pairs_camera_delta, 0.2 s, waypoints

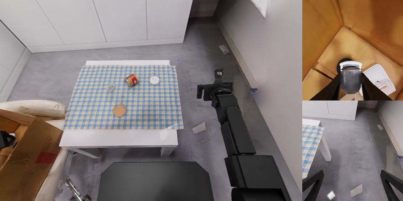R 285 -70 650, 7 -45 89, 99 -7 -12, 99. L -626 174 587, -17 14 98, 91 -36 21, 35. Base. Camera 647, 0 -50 -87

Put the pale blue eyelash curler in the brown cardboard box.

R: position x=+0 y=+0 z=+0 rotation rx=+0.1 ry=+0.0 rz=+0.0 grip=+1 | L: position x=-7 y=+12 z=+19 rotation rx=-1.9 ry=+0.6 rz=-0.4 grip=-4 | base forward=+0 left=+0 turn_left=+0.0
